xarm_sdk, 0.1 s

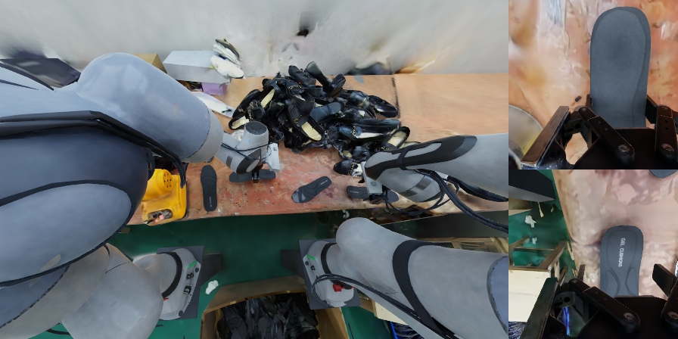R 272 -542 53, 1 0 -100, 99 -14 1, 88. L 393 -30 25, 0 -2 -100, -100 3 0, 67. Camera 66 6 701, 47 -4 -88, -5 -100 2
right.set_servo_cartesian([271.9, -541.8, 53.2, 179.7, -0.1, 81.9])
right.set_gripper_position(850)
left.set_servo_cartesian([392.8, -29.6, 25.3, 179.9, -1.4, -91.5])
left.set_gripper_position(643)

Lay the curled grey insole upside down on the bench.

right.set_servo_cartesian([272.0, -541.9, 52.9, 179.7, -0.1, 81.9])
left.set_servo_cartesian([397.5, -31.2, 13.3, 180.0, 0.2, -92.4])
left.set_gripper_position(404)
